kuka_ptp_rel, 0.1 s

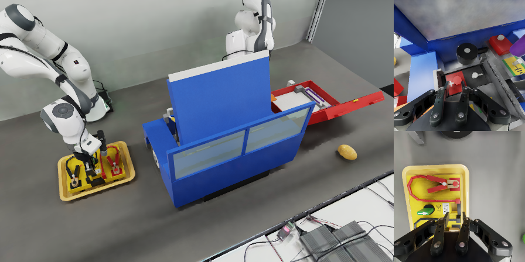R joints 99 -32 -107 -132 -44 132 -63, 508 -583 118, 0 0 -100, 100 -5 0, 37. L joints -59 8 23 -132 44 167 -63, 508 138 219, 55 -14 -83, -26 -97 -1, 34. Camera 1335 -459 1077, -64 29 -71, 41 91 0

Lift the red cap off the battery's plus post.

R: GRIP(37.4)
L: PTP_REL {A1 0.12, A2 -0.08, A3 -0.11, A4 0.00, A5 0.06, A6 0.05, A7 -0.06}
